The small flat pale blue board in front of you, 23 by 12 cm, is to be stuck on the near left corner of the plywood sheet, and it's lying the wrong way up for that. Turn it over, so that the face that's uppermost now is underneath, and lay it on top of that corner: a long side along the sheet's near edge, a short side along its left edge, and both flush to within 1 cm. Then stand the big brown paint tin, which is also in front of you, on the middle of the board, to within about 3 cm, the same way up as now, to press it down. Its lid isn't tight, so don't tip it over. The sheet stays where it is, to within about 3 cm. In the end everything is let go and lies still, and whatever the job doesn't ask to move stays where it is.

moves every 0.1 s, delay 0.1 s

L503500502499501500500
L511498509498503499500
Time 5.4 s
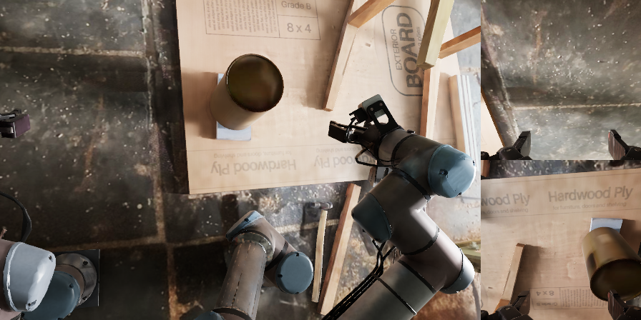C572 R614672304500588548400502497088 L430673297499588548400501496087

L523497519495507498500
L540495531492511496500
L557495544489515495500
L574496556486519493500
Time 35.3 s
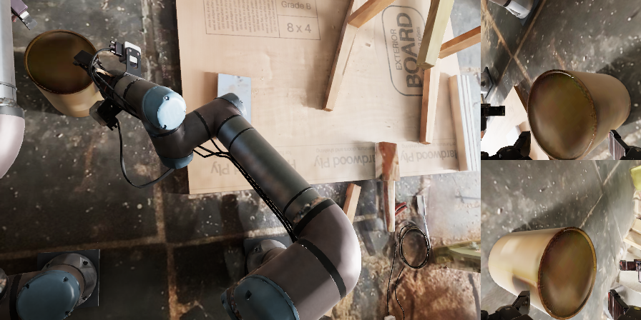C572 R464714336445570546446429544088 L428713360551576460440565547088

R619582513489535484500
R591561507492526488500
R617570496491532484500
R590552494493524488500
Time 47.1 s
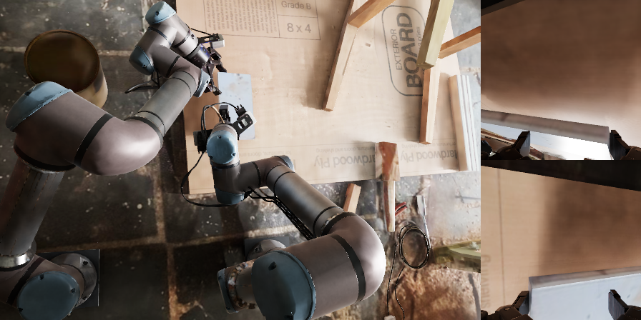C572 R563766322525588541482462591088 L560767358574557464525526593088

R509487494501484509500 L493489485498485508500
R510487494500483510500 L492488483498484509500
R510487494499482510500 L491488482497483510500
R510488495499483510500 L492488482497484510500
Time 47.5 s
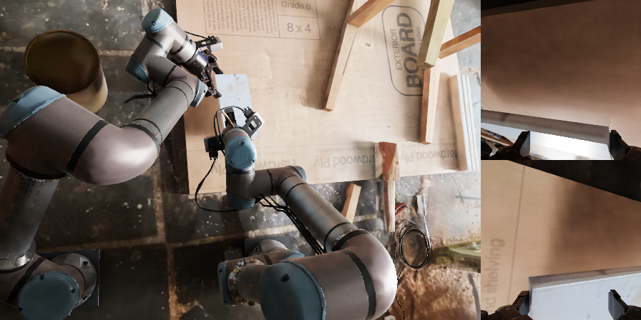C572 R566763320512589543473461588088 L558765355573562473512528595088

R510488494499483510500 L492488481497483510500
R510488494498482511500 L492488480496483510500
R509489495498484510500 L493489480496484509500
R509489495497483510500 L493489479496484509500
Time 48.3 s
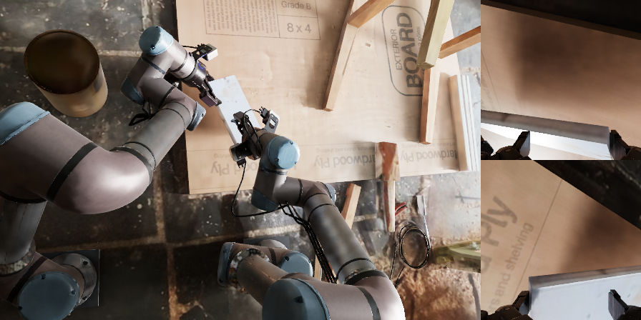C572 R571760316486592537455460580088 L553760347568573489479533592088

R506489496496484509500 L495489480495485508500
R507488497496484509500 L495489479494485508500
R507488497495484510500 L495489478494484508500
R506489497495485509500 L496489479494486507500
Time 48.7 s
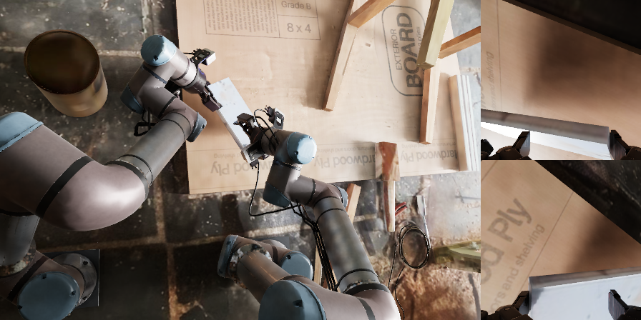C572 R573758314474592530448460576088 L551758343563577494465535587088

R506489497495485509500 L496489479493485507500
R505489497494485509500 L496489478493485507500
R505490497494486508500 L497490479493486507500
R504489497494485508500 L497490478492486507500
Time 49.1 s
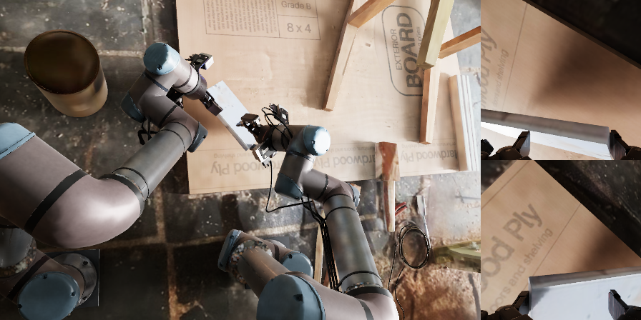C572 R574756313465591521441461571088 L549756339558581498452537579088

R504490497493485509500 L497490477492486507500
R504491498494486508500 L497490479492487506500
R503491498493486508500 L497490478492486506500
R503491497492486508500 L497489477491486506500
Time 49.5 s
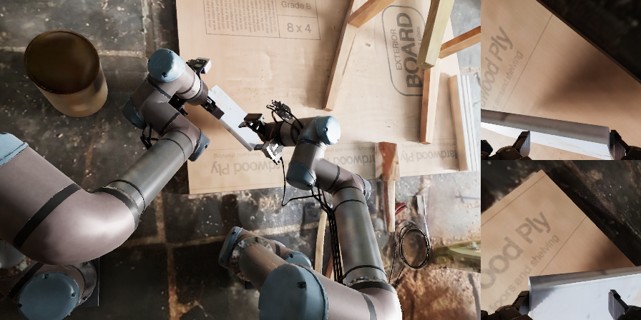C572 R576754312457590511435461565088 L548755334553585499440538570088

R503492498493487507500 L498490479492487505500
R502491497492487507500 L499490478491487505500
R502491497491486507500 L499490478491487505500
R502492498492488506500 L500491480492488504500
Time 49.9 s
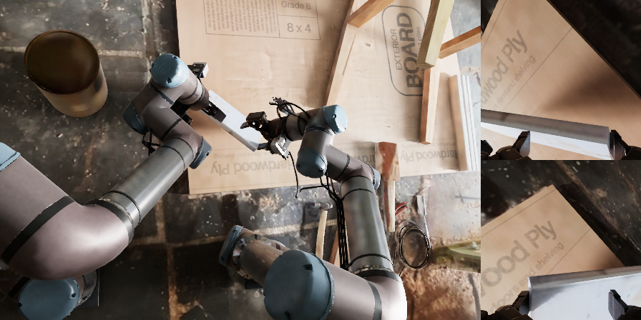C572 R577753311452588500430462560088 L546753330549587499430539560088

R502493497491487506500 L500490479491488504500
R502493497491487506500 L500490477490487504500
R501494497492488505500 L500491480491489504500
R500494497491488505500 L500491479490488504500
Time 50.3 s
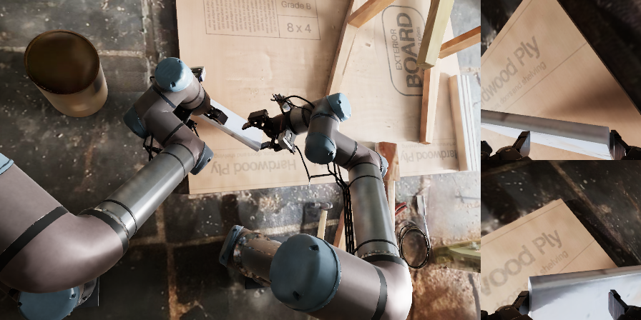C572 R578751310449585489426463556088 L546752326545589498424540550088

R500493496490487505500 L500490478490487504500
R499494497491489505500 L500491480491489503500
R499494496490488505500 L500491479491488503500
R499494496489487505500 L500491478490488503500
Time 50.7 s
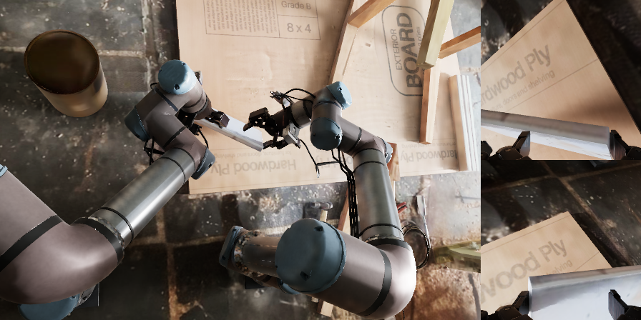C572 R578750309447582476421464550088 L545750321542591495416541537088

R499495496491489504500 L501492481491490502500
R498495496490489504500 L501492480490489502500
R498495495489488503500 L501491478489489502500
R498495496491490503500 L501492482491490501500
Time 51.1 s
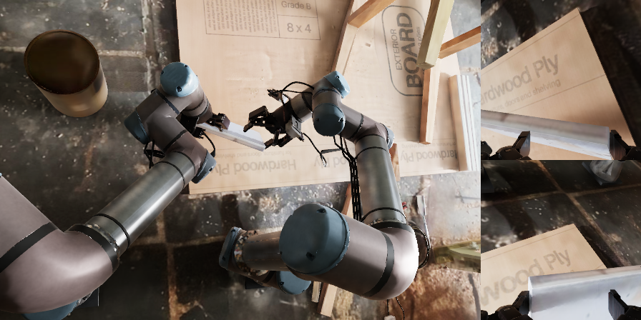C572 R579749308448578465418466546088 L544749317540591492413540527088

R498495495490489503500 L501492480490490501500
R498495495489489503500 L501492479489489501500
R498496496490491502500 L502493482491491500500
R497496495489490502500 L502493480490490500500
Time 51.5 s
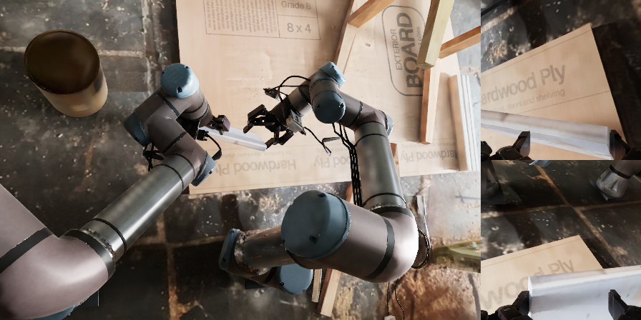C572 R579748306450573453414468540088 L543748312539591488410541514088

R497496494488489502500 L502493479489489500500
R497497495490491502500 L502493483491491500500
R497497494489491502500 L502493481489490500500
R496497494488490502500 L502493480489490500500
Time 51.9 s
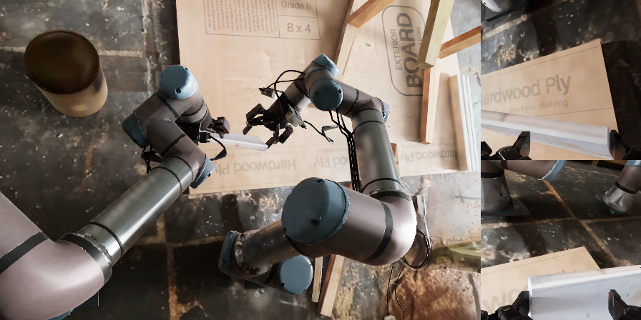C572 R579747305454568442411470536088 L543747308539590483409540503088

R496497492487489501500 L502493478487489500500
R496497492486488501500 L501493476486488499500
R496497491485488500500 L502493475485488499500
R495497490484488500500 L501493475485488498500
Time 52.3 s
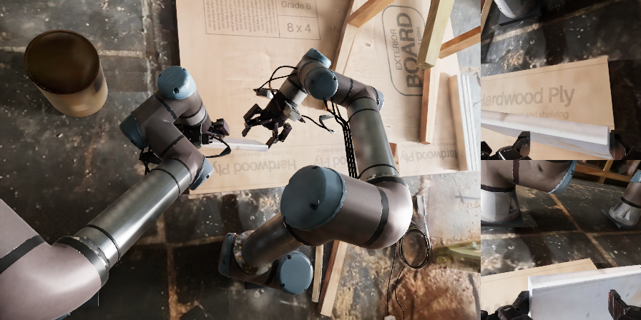C572 R579746303459561432409473530088 L543746303540589477409539490088

R495497490484488499500 L501494475485488498500
R495498490484489499500 L501494475485488497500
R495498489484489499500 L501495476485489497500
R495499489484490498500 L502495476485489497500
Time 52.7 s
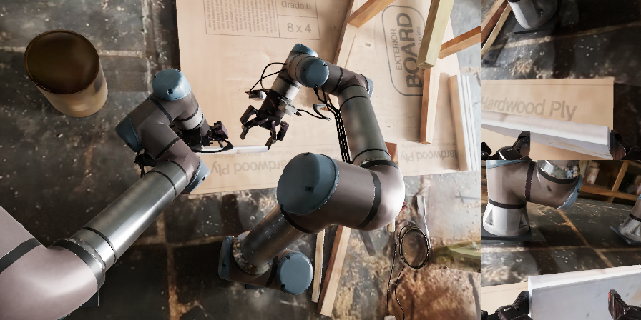C572 R578746301466553422406477525088 L543746298543585471410538478088

R495500488484490498500 L502496477485490497500
R495500488484490497500 L502496477485490496500
R495502488484491497500 L501498478485490496500
R495503488485491497500 L501499479486491496500
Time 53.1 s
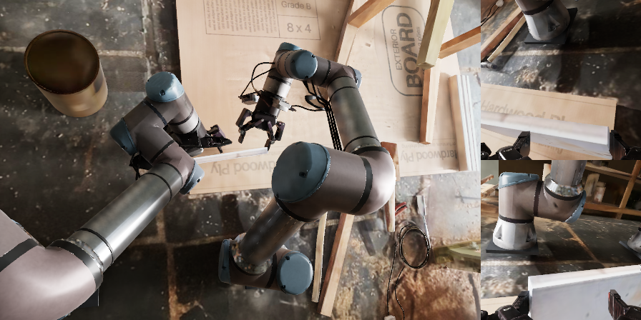C572 R578746298476541412403482518088 L543745291548580464414535463088

R495503490488494497500 L501500484489493496500
R495504491489494497500 L501502485490494497500
R495505491489495497500 L501503486490494497500
R496505491490496497500 L501503487491495497500
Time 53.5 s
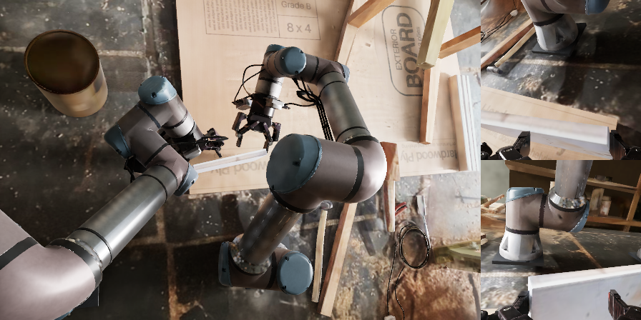C572 R577747296483532407402486513088 L543746286553574459418533454088

R496505491490496497500 L501504487491495497500
R496505491491496497500 L501504488492495496500
R496505492491496497500 L501504489492496496500
R496504493492497498500 L501503490493496497500
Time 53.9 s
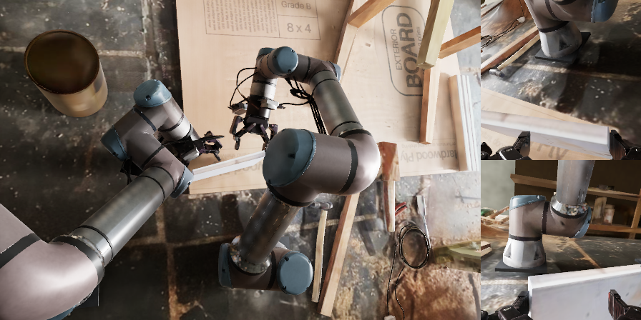C572 R577748294487525404401489511088 L543747283556570456420531448088

R496504493493497498500 L501503491493497497500
R496504494493498498500 L501502492494497497500
R497504494494498498500 L501502492495497497500
R497504494494498498500 L501502493495497498500
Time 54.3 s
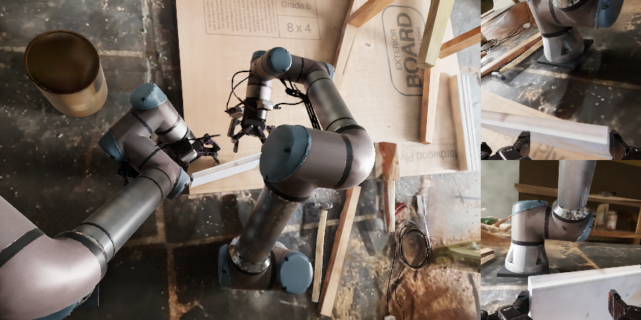C572 R576749292490519402401491508088 L543748281559566453422529444088

R497503495495499498500 L501502494496498498500
R497503495495499498500 L501501495496498498500
R497502496496499498500 L501501496497498498500
R497502496496499498500 L501501496497499498500
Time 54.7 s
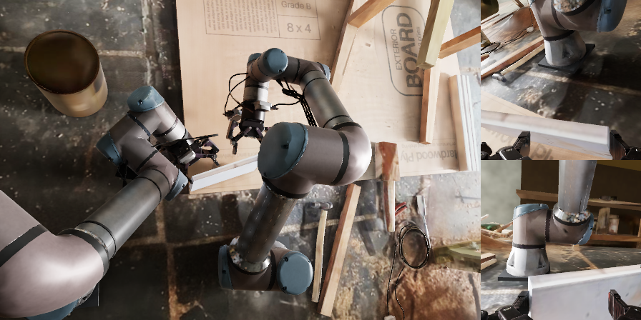C572 R576750291492516402400493507088 L543749279560563452424528442088

R497502497497499499500 L501501497497499498500
R497502497497499499500 L501500497498499498500
R497502497497500499500 L501500497498499498500
R497502497497500499500 L501500497
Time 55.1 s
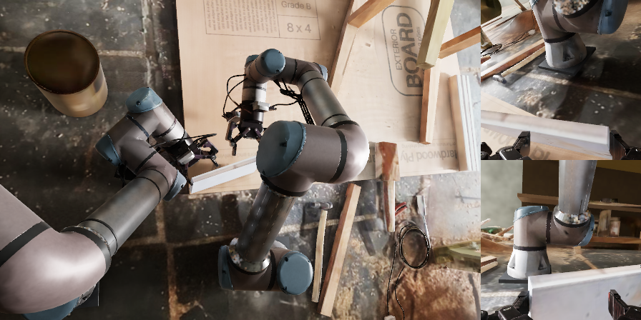C572 R576751291493513401400494506088 L543750278562561451425527440088

R497502497497500499500 L501500497498499499500
R497501497497500499500 L501500497498499499500
R497501497497499499500 L500500497497499499500
R497501496497499498500 L500501497497499499500
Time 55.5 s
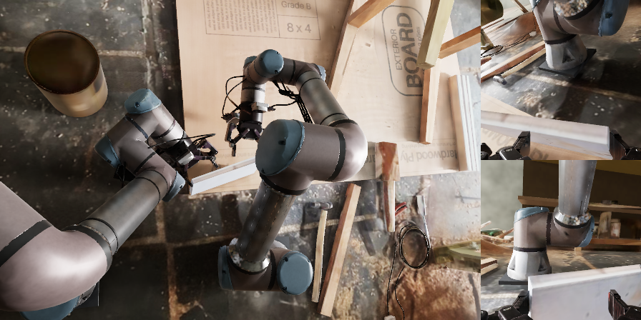C572 R576751290494511401400495505088 L543750277562560450425527439088

R497501496497499498500 L500501497498499498500
R497502497497500498500 L501501497498499498500
R497502497497500499500 L501500498
R498501498
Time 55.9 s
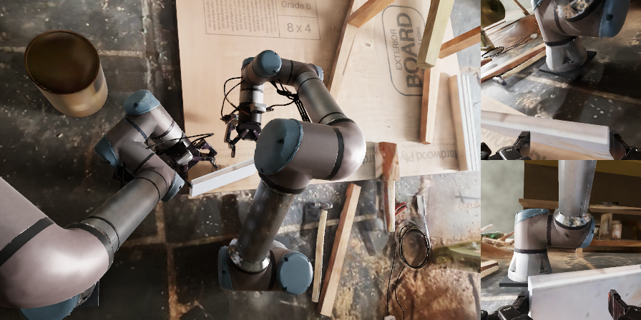C572 R576752289495509401400496505088 L543751276563558449426526438088

R498501498
R498500498
R498500499
R498499499
R498499499
R498499499
R497499499
R497500499
R497500499
R497500499
R498500499
R498500499
R497502501497500498500 L500501502497499499500
R497504503494500497500 L499504504494499498500
R495506507496500498500 L497506508495499498500
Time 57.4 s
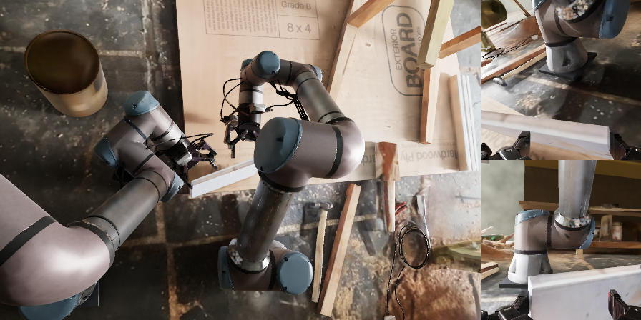C572 R576752289495508400400496504088 L543751276564558449426526438088

R494506511498500499500 L496506512497500498500
R493506514503500501500 L495506515500500499500
R492505515508501503500 L494505517503500500500
R491506518512501505500 L494505519504500501500
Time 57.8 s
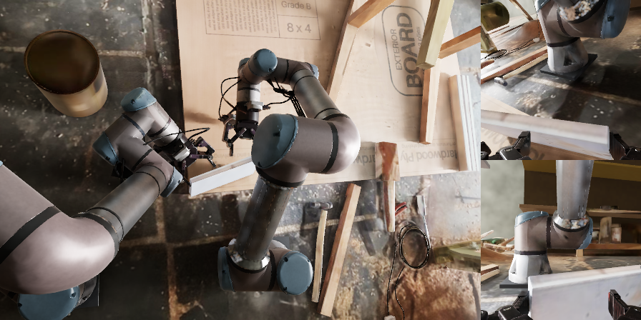C572 R575754291496506400400497504088 L542753278565555447427524436088

R491507519515501506500 L493506521506500502500
R490507521516500506500 L493506522506500502500
R490507520518500507500 L493507521507500503500
R490507519519500508500 L493507520508500503500
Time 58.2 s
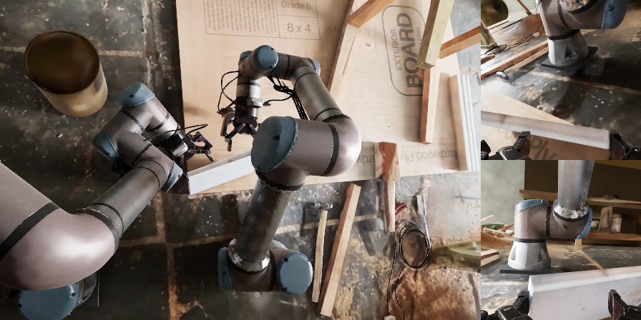C572 R573755296495516401400493504088 L540754283564558449427526437088

R491507517520500508500 L494508518509500503500
R491507516521501509500 L494508517509500503500
R493507513522501509500 L495508516509500503500
R495508511523502509500 L497508515510501503500
